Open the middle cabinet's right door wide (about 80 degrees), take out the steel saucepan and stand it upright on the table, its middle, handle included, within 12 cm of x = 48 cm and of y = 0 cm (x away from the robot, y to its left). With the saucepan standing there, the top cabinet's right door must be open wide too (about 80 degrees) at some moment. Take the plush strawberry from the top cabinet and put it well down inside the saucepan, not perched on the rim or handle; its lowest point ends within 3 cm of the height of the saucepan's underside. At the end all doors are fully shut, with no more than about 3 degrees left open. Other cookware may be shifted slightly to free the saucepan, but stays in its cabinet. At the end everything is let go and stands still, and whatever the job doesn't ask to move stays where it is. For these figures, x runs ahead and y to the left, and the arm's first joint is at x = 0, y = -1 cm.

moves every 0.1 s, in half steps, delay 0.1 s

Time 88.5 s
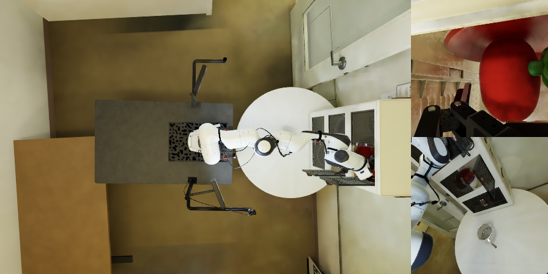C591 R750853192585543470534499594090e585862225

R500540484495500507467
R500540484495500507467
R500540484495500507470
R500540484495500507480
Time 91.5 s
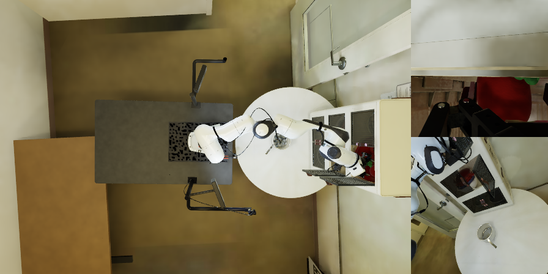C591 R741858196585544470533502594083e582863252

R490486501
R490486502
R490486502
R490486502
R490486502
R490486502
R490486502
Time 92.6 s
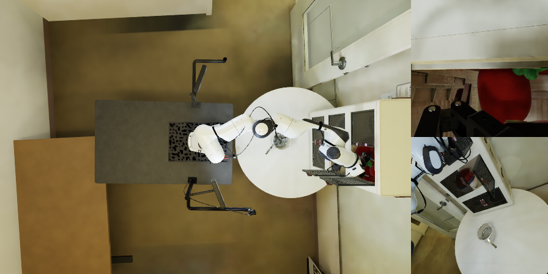C591 R740856196585544470533501595090e581862254

hold
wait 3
R513488494500500498500
R526480488501500496500
R537476485501500494500
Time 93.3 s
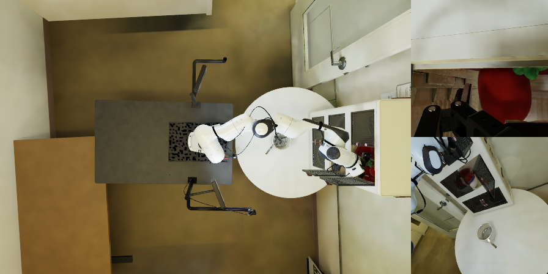C591 R740856196585543470533501595090e581861253

R543478482501500494500
R539486485
R538494489
R535502493
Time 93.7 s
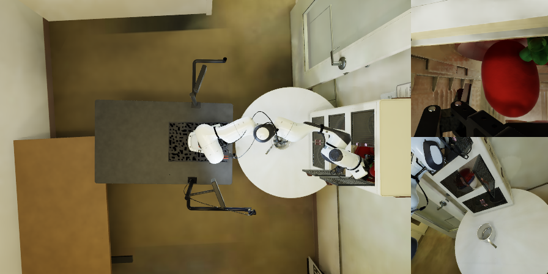C591 R743852193586541470532501595090e583861246

R535506497
R533510497
R533516495
R531522494
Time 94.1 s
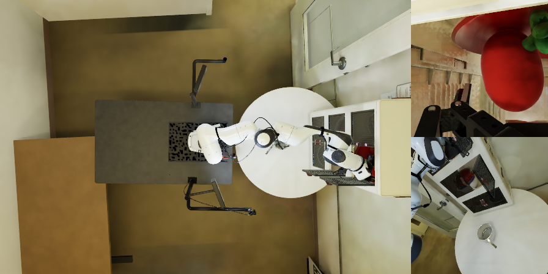C591 R747850192587540471532500595090e584861238

R527528494
R521540497e499512399
R514550500501502506500
R512556504501502506500
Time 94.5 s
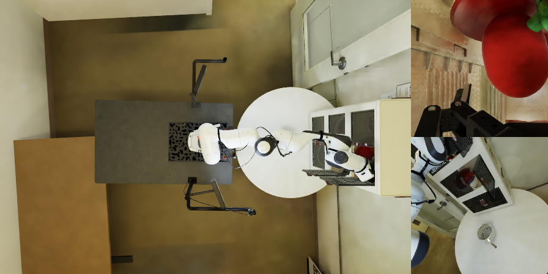C591 R749846191588538471532499595090e584860226

R509558505501502508500
R508558503501502508500
R508558499501504508500
R507558495501504508500
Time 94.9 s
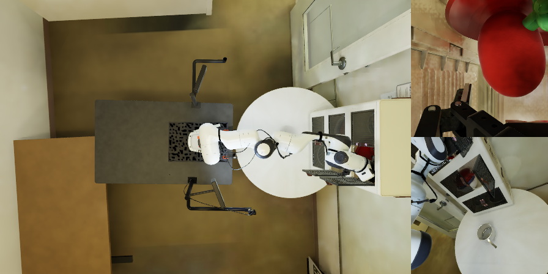C591 R750845192588538472531499595090e584860223

R507558495501506508500
R507558493501506508500
R507558493501506508500
R505558493501504508500
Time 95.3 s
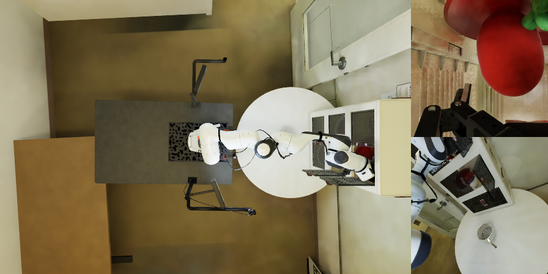C591 R750845192588538472531499595090e584860223

R505560493501504508500
R505554493501504508500
R505544495501504506500
R505536497501504506500
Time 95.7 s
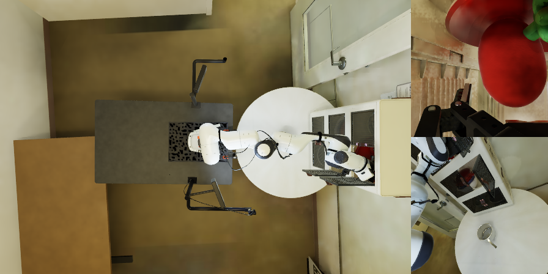C591 R750848192588539471531500595090e584861222

R504534499501504504500
R503536496501504504500
R503536496503504505500
R503536496503504505500
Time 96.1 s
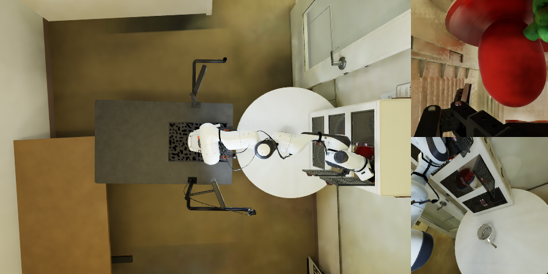C591 R750848192588539471531500595090e584861222

R503536496501504506500
R503542496503504505500
R502548498503504507500
R502552498503504507500
R500554498503506507500e506518531
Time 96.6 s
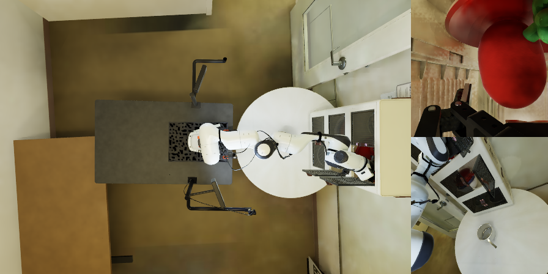C591 R750849192587539471531500595090e584861222

R500556498503506507500e507518535
R500550500503506507500e507518535
R500542502503504507500
R500536498501502506500
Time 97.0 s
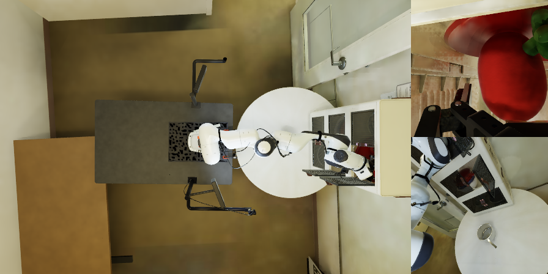C591 R750852192587540470533500594090e585863225

R499532494501502504500
R499534494501502506500
R499532496
R500532498
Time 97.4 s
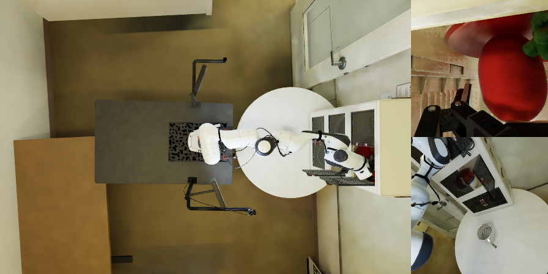C591 R750852192586540470533499594090e585863225

R500532500
R500532500
R500532500501502504460
R500532500501502504460
R500532500501502504460
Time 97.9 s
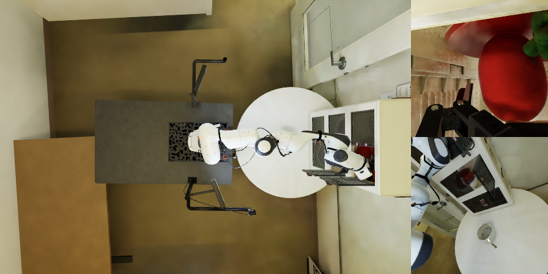C591 R750852192586540470533499594081e585863226

R500532498501500506460
R500534498501500506460
R500532498501500506460
R500530498501500504460
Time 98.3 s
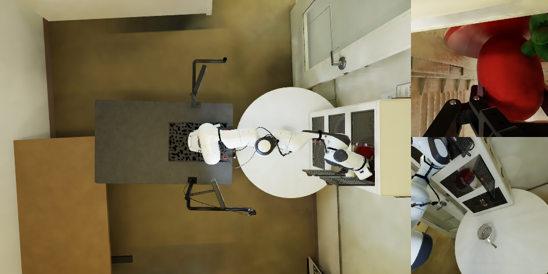C591 R750852192586540470534499594062e585863227

R500530498501500504460
R500530498e502508500
R502530498e500508498
R502528498e501508496
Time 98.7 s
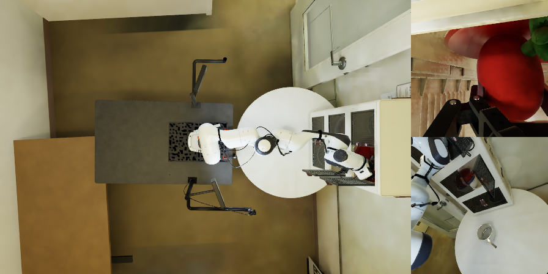C591 R750853192586540469534499594062e585863227

R502528498
R492510503
R481494507501496504490
R470476512501494504490
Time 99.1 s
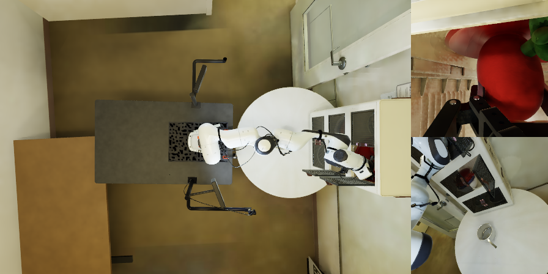C591 R750852192586540469534500594062e585863229

R465462519504494503490
R458454524506492503490
R452452523508492503490
R448454525508490503490
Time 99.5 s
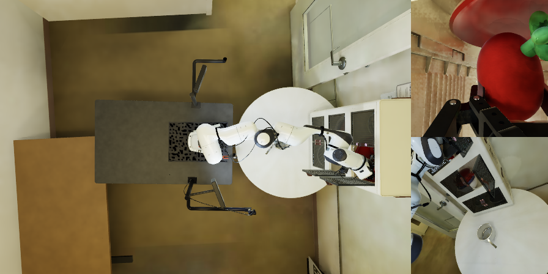C591 R746846194587540470532502595062e584860240

R445454528508490503490
R458470522508490503490
R471486518508492503490
R484498510508494503490
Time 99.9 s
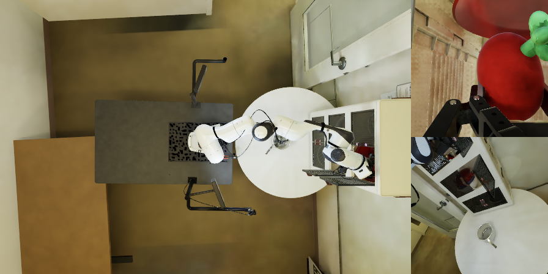C591 R740839197587541473529502596062e581855250

R493502505506496501490
R497502504506496501490
R497498506506496499490
R499496508506496499490
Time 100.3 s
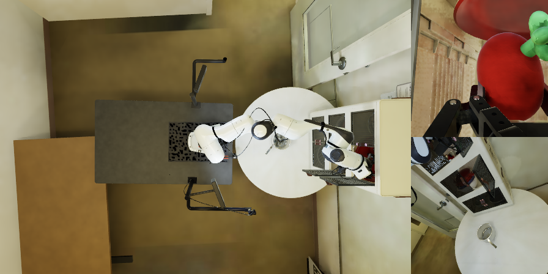C591 R738840197587542473529502596062e580854252

R499494508504496499490
R499494508504496499490
R499494508504496499490
R469492516504496499490
R440492523504496499490
R440490525504496499490
R423488531506492501490
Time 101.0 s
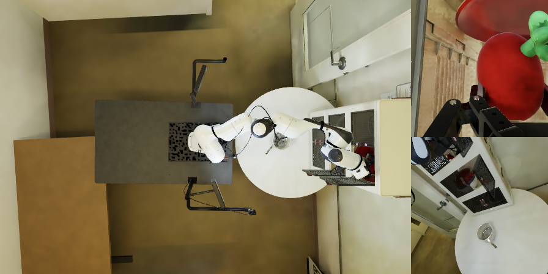C591 R735840198587542474528502596062e578853256

R411488527506488503490
R404488522507486505490
R394488523507484507490
R391488524507482507490
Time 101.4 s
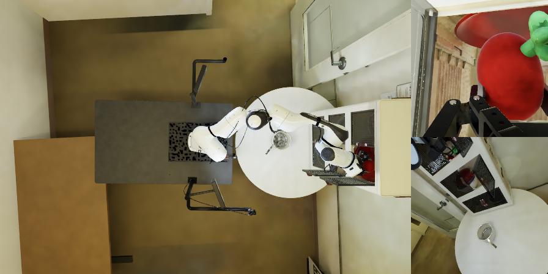C591 R725840202587544477524502597062e571849268

R387488528507480507490
R414488522508484503490
R414492522508486503490
R414498522508486503490
